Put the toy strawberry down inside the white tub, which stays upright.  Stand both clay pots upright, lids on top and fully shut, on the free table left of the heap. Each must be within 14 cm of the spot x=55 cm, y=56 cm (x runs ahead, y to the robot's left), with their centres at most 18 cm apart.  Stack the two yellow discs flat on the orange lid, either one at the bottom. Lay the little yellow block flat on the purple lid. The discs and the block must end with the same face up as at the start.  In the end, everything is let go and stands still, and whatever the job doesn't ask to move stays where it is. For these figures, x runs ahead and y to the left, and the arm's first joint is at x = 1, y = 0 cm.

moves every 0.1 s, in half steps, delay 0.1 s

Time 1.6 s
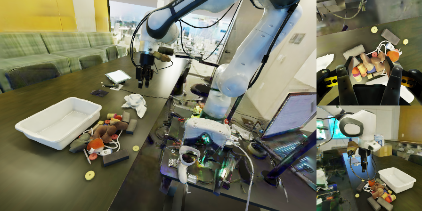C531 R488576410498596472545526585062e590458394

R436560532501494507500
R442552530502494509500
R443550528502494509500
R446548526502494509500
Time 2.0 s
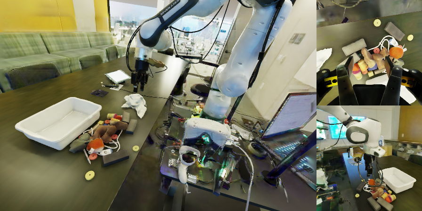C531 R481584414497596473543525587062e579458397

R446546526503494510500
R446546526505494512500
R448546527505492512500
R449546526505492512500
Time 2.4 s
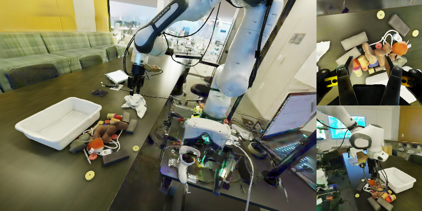C531 R476592417493597476540525588062e570460399

R448546527505492512500
R448546527505494512500
R448548527505494512500
R448548527505492512500
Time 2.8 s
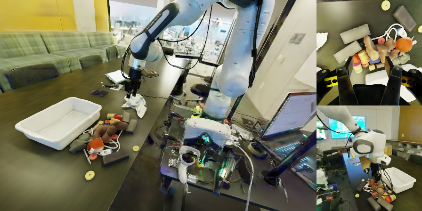C531 R470599420489597478537525590062e563462401

R448548527505492512500
R448548527505492512500
R446548526505492512500
R446548526505492512500
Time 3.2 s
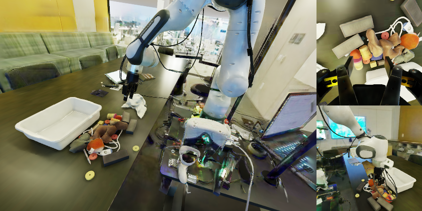C531 R465606424485597479533524591062e555465403

R446548526505494512500
R448550527505494512500
R449550529506494513500
R449550532506494513500
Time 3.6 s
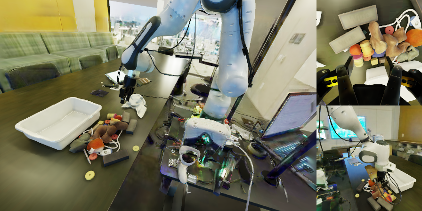C531 R458614427481596482529523593062e546470405

R449550532505494512500
R449548532505494512500
R449548532503494513500
R449548532504492515500
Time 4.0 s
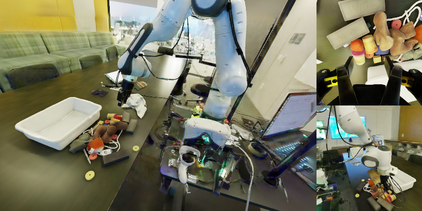C531 R454620430478596483526523594062e540474408

R449550532504492515500
R449550532506494513500
R447550530506494513500
R447550530504494515500
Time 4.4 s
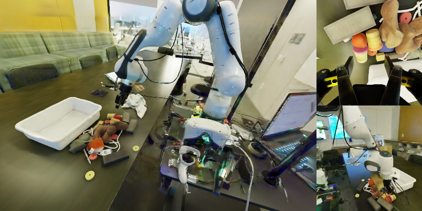C531 R449627433473595484522522595062e534480413

R449550529504494515500
R450548531503494513500
R459534526503496510500
R462530523502498509500
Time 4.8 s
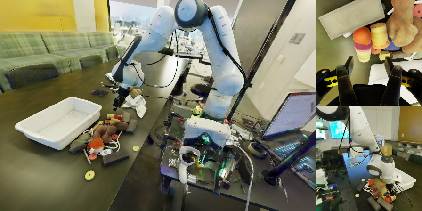C531 R444634436469594485518521596062e529487418

R464526519504498507500
R466524518502498506500
R470520517502498506500
R475518513502500506500
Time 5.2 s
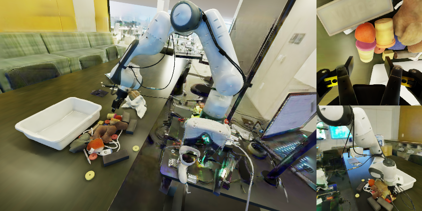C531 R440638437468593485517521596062e527491420

R476518512
R479518509
R479518509
R482516510
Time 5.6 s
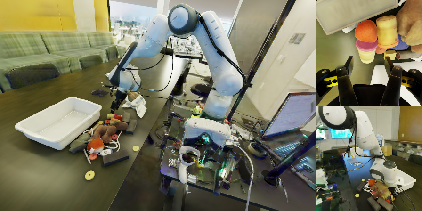C531 R439641437467593486517521596062e525494421

R483510511
R486504511
R488500510
R488498510
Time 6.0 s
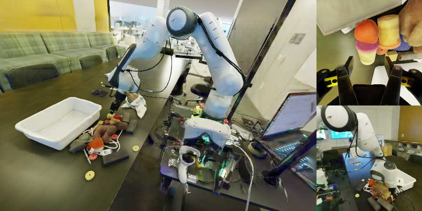C531 R438643437467593486517521596062e524496422

R489498509
R491498508
R495500507
hold
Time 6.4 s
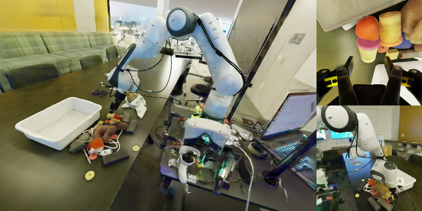C531 R437643438466593486517521596062e524496422

hold
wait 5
R497512497
R493526498
R489538496
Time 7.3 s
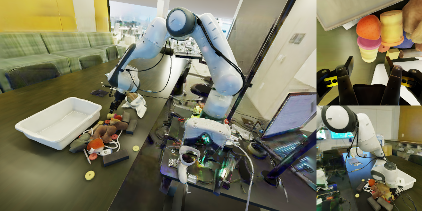C531 R436643439465593486517521596062e524497423

R486544496
R487536497
R486532499
R486526499
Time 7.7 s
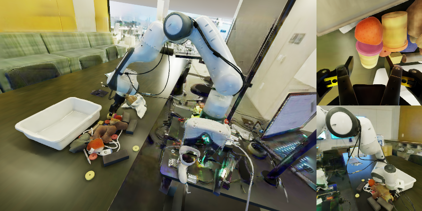C531 R435649438466593486517521596062e521502424

R486522499
R487520497
R487520497
R487520497
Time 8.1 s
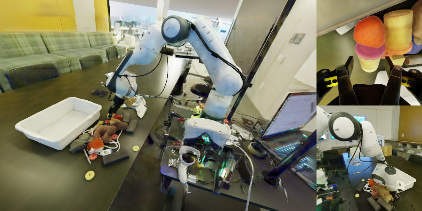C531 R434652438465593486517521596062e520504424

R487522497
R490518498
R493512498
R493506498
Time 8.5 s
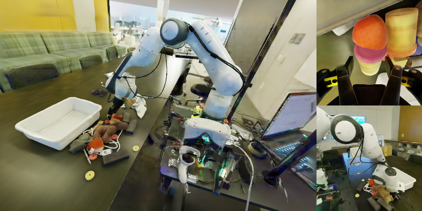C531 R433654437465593486517522596062e519507425

R496502498
R496500498
hold
hold
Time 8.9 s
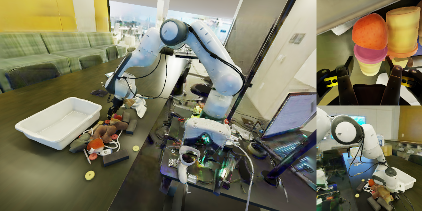C531 R432654437465593486517521596062e519507425

hold
hold
R503504503
R502502506
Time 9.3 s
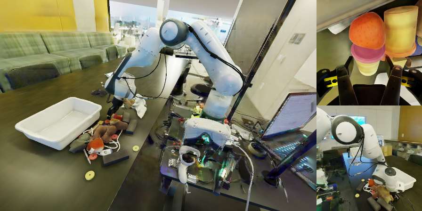C531 R432654437465593486516521596062e519507424

R501502504
hold
hold
hold
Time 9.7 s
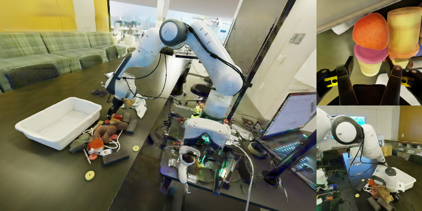C531 R432655437465593486516520597062e519508424

hold
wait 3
R502500499499500498460
R502500499499500498460
R502500499499500498460
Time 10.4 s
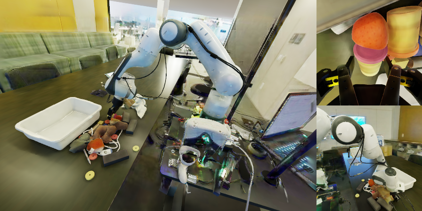C531 R432655438465593487517520597054e518508424

R500498497497500500460
R500498497497500500460
R500498497497500500460
R500482500497500500460
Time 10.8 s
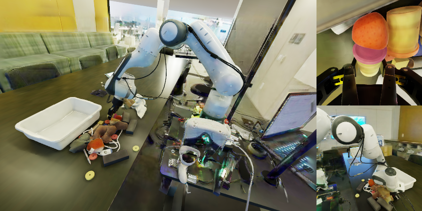C531 R432655438466593487517520596043e518508424

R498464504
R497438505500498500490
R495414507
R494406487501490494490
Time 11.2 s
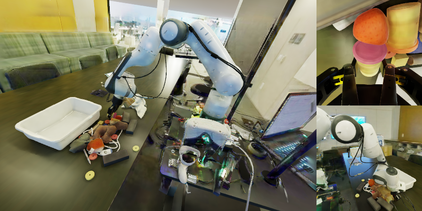C531 R431652439466593486517521596043e519506423

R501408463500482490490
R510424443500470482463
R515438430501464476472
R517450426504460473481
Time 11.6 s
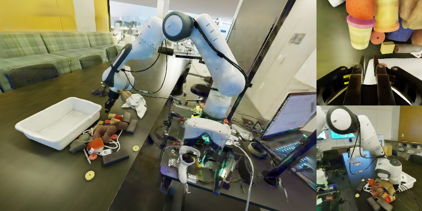C531 R428641434472594482507521597016e520499417

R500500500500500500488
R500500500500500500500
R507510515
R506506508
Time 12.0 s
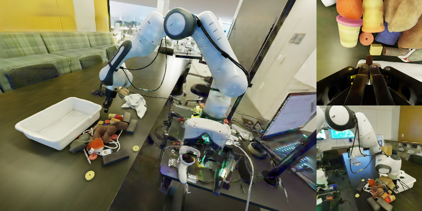C531 R428638429479596481502520598000e520496412

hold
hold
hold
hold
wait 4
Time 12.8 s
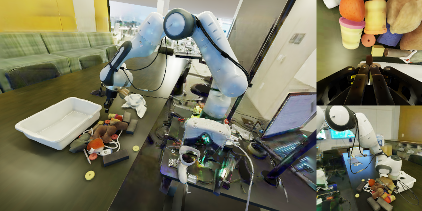C531 R429639430479596481501520598000e520497412

hold
hold
hold
hold
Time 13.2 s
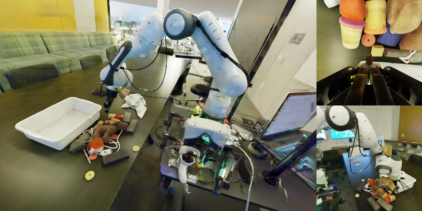C531 R428639430479596480500520598000e520497413

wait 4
R505484503
R510470510
R525470521500508503500
R541472531500514503500
R556486537501524507540
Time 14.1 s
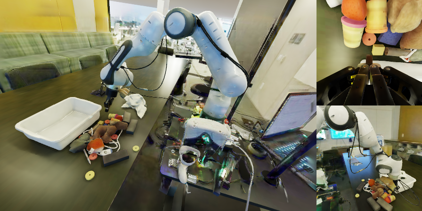C531 R429637432478596480502521598000e521496413

R558496536500530510540
R553502527500528510540
R544506519501524507540
R533506515501518504540
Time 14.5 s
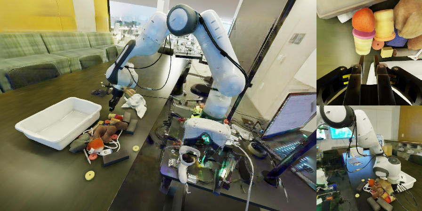C531 R436639437472594483514521597025e524494417

R523506512501514504532
R518504509503510503523
R509508505503508503514
R503512503503504503505
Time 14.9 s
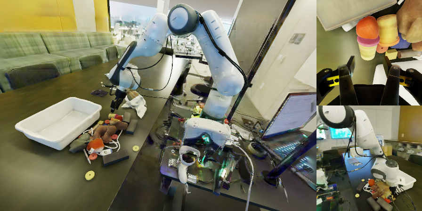C531 R439640439469594485520522595060e525494419

R498516501
R497518503
R495516504
R494510505
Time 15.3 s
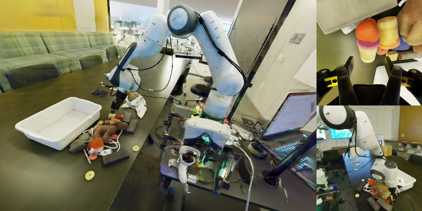C531 R440642438469594485520522595062e524494420

R492506506
R491502508
R491502508
R491502508
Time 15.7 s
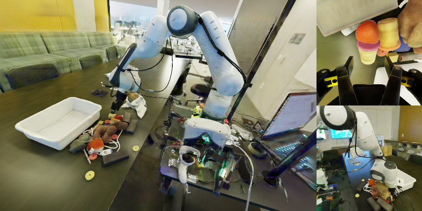C531 R440643438469594485520522595062e524495420

R492502506
R494504505
R495504504
R497502503
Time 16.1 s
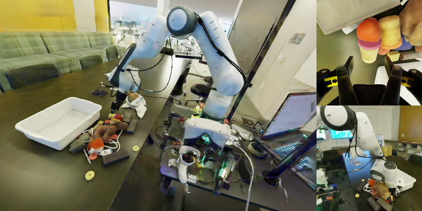C531 R439643439468594486521521595062e524495421

hold
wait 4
R496512495
R492524494
R489536493
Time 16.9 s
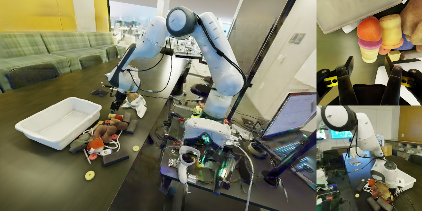C531 R438643439468594486521521595062e523496421

R486544493
R487536497
R486532499
R487528500
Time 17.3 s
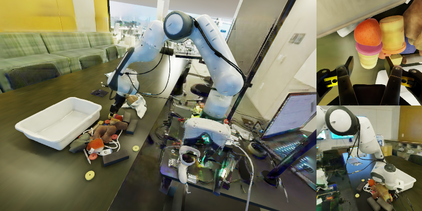C531 R437649438468594486521521595062e521500422

R487524500
R489522499
R489520499
R490520498
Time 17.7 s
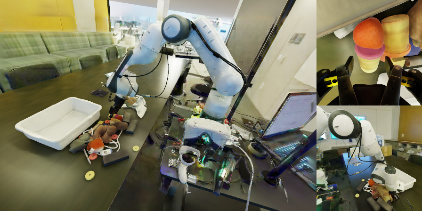C531 R436652437468594486521522595062e520503422

R490520498
R492516499
R494512499
R496506501
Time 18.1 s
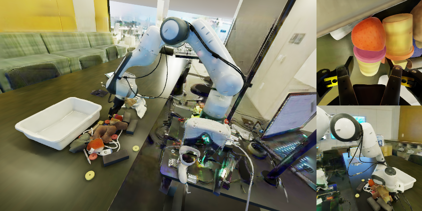C531 R435654437468594486521522595062e519505423

R497504500
hold
hold
hold
R499502498502500499460
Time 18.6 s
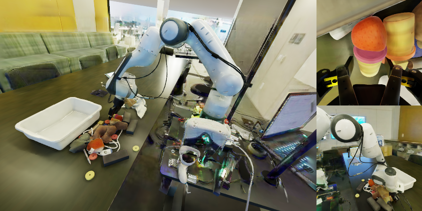C531 R435655437468594486521522595062e519506423

R500502500502500499460
R500500500502500499460
R500500500502500499460
R501500502502500499460
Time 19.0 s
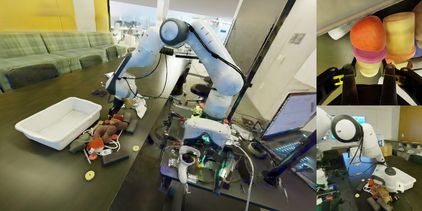C531 R435655437468594486521521595043e518506422

R501500502502500499460
R499484508499502498460
R496468514
R491444515497498497490
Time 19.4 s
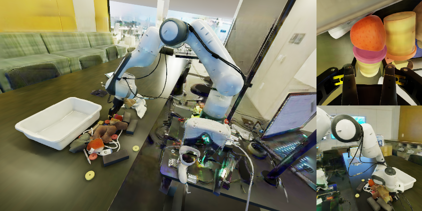C531 R434655438468594487521520596043e518506422

R491422508496494495490
R490408488495484488490
R495402468493476482490
R500406453494468477490
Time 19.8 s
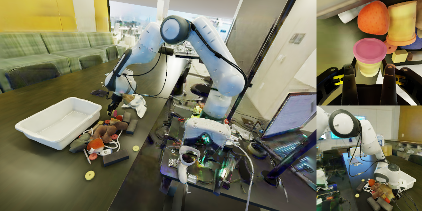C531 R431646439472595486514519597043e519501417

R504412445496462473490
R509420441499460470490
R510426443500460469490
R510434440502460470490
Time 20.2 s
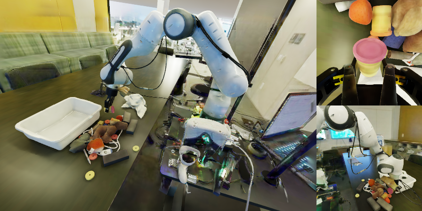C531 R430636432485597482497518598043e520496410

R509440438503458469490
R509448436504458471490
R508454434507458471490
R507460432510458471490
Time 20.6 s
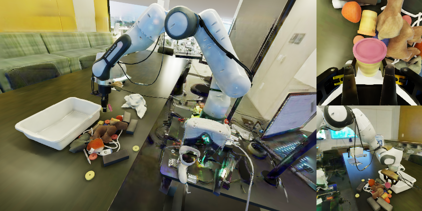C531 R430629422503599483476517596043e520495404

R504468432511458473490
R500478433514458473490
R498486434515458475490
R496492436518458475490
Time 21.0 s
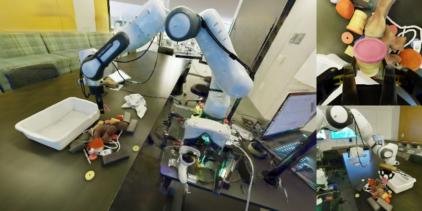C531 R429624410517598492456515588043e518496398

R495496437518458475490
R493498438519458476490
R492500439521456478490
R490502441522456479490
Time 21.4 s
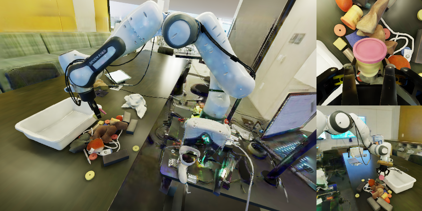C531 R429624398527596507438512578043e515501390

R489502439522454479490
R489502439522454479490
R487502440523452481490
R489504442523452484490
